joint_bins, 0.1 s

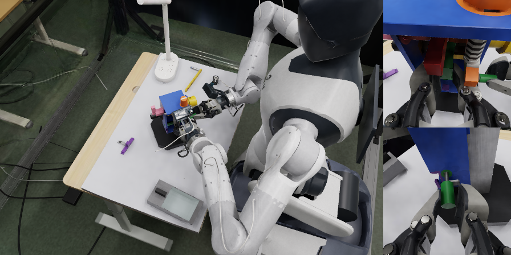R joints -17 -45 -38 -121 3 33 -38, 375 10 120, 71 68 -18, 65 -73 -22, 18. L joints 64 -29 -24 -124 37 19 0, 414 82 185, 74 -64 -23, -65 -76 0, 14. Camera 110 743 1244, 19 -51 -84, -94 -35 0

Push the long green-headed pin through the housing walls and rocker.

129 128 128 128 128 128 129 10 128 128 128 128 128 128 128 0
